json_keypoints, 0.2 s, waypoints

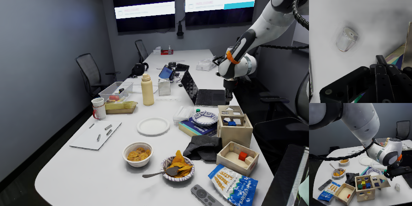R 491 -447 130, 6 -9 -99, -53 84 -10, 0. Camera 86 544 626, 67 -62 -42, -71 -70 -8
{"arm": {"points": [484.0, -436.7, 249.6, 496.0, -455.4, 131.2, 485.4, -438.6, 129.2]}}

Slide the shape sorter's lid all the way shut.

{"arm": {"points": [482.5, -433.8, 249.6, 493.8, -452.3, 131.1, 483.0, -435.5, 129.2]}}
